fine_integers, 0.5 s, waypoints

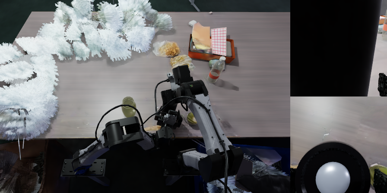R 272 -186 217, 44 10 -89, 24 -97 1, 84. L 272 -189 88, 97 -24 -2, -24 -97 -6, 93. Camera -171 -45 912, 54 -1 -84, -1 -100 1
27178,-18625,21713,-29854,-3615,-7186,8379,27228,-18887,8820,21305,-3241,20985,9300

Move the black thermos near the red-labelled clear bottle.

27365,-18655,21887,-29847,-3569,-7180,4251,27368,-18595,9560,21146,-2609,21101,9400
